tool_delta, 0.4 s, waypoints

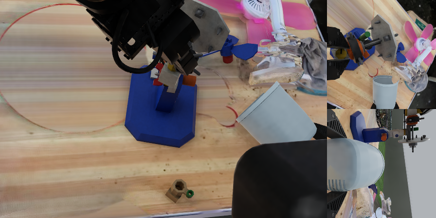R 443 801 457, -74 7 67, 68 3 74, 95. L 144 583 454, 33 88 35, 73 0 -68, 20. Camera 850, 18 84 51, 98 -21 0

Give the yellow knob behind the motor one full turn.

R500500500500500500489 L504506501475500549489
